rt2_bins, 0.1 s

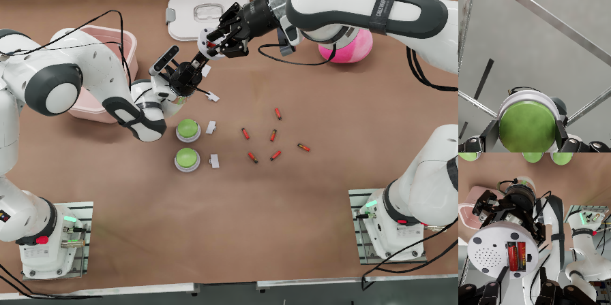R 316 -5 463, -2 81 -59, -100 -3 0, 36. L 343 5 412, 0 -50 87, -84 46 27, 67. Camera -272 -23 1195, 39 -1 -92, -5 -100 -1

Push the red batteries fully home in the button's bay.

0 128 129 127 128 128 128 146 128 128 128 128 128 128 172
